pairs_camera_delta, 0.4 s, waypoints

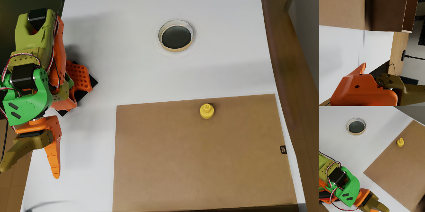R -169 111 415, 17 96 22, -4 23 -97, 115. Camera 476, -14 -37 -92

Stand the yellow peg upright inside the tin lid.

position x=+29 y=-1 z=-8 rotation rx=+3.1 ry=+5.8 rz=-5.4 grip=-52
